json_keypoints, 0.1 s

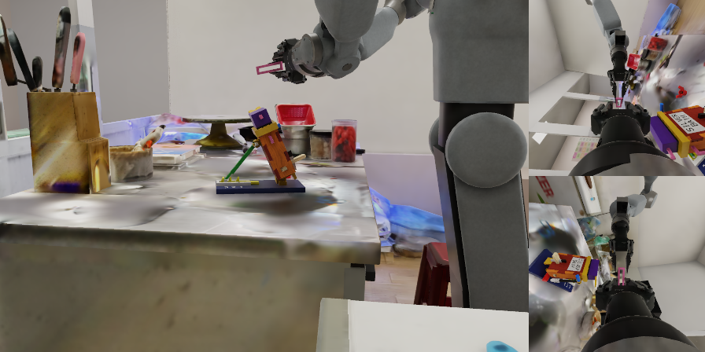R 445 -99 282, 49 87 -9, 17 1 99, 19. L 431 -74 285, 48 -87 -8, -18 -1 -98, 34. Camera 256 1110 236, 17 -97 -18, -99 -17 0
{"right": {"points": [386.6, -203.0, 292.9, 441.9, -99.0, 262.8, 448.6, -98.8, 301.5]}, "left": {"points": [373.5, 31.0, 295.0, 426.6, -74.0, 258.7, 436.3, -73.5, 312.2]}}

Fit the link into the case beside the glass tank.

{"right": {"points": [386.8, -203.1, 293.0, 443.7, -99.0, 272.2, 447.2, -98.9, 291.9]}, "left": {"points": [376.9, 26.8, 293.9, 430.2, -78.0, 257.8, 439.8, -77.6, 310.9]}}
